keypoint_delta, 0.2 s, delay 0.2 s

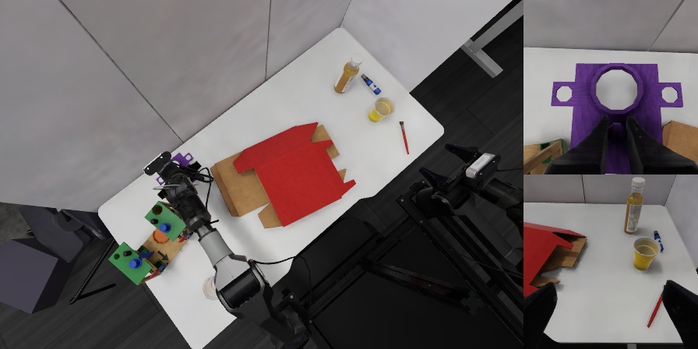R 499 712 186, -57 48 67, 76 -1 65, 100. L -253 806 157, -29 89 34, 74 -1 67, 16. Camera 948, 1 98 20, 100 -1 0

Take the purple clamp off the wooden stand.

R500500500 L492555511479496492503495512
